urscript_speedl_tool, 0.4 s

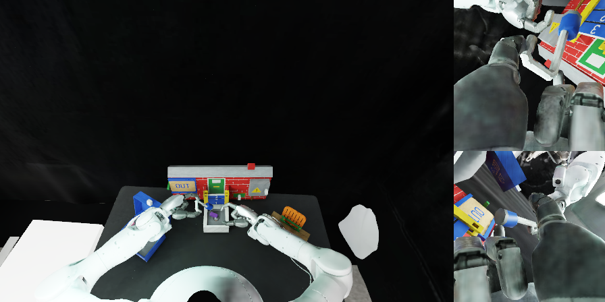R 13 1012 516, -93 36 -7, 9 3 -100, 52, tips -58 -60 201, -55 -123 201, -26 -72 102, -8 -80 92, 10 -88 83. L -111 933 521, 82 56 12, -10 -7 99, 56, tips -51 65 196, -51 133 196, -23 77 100, -6 82 91, 13 89 80. Camera 1183, 2 73 68, 100 -3 0

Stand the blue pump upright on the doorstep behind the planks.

speedl(in_tool([0.001, 0.003, 0.001, 0.00, 0.00, 0.00]), a=5) # right
rq_move(110) # right
set_thumb([0.000, 0.000, 0.000]) # right
set_index([0.000, 0.000, 0.000]) # right
set_middle([0.000, 0.000, 0.000]) # right
set_ring([0.000, 0.000, 0.000]) # right
set_little([0.000, 0.000, 0.000]) # right
speedl(in_tool([-0.179, 0.124, -0.027, 0.27, 0.83, 0.02]), a=5) # left
rq_move(142) # left
set_thumb([0.000, 0.000, 0.000]) # left
set_index([0.000, 0.000, 0.000]) # left
set_middle([0.000, 0.000, 0.000]) # left
set_ring([0.000, 0.000, 0.000]) # left
set_little([0.000, 0.000, 0.000]) # left
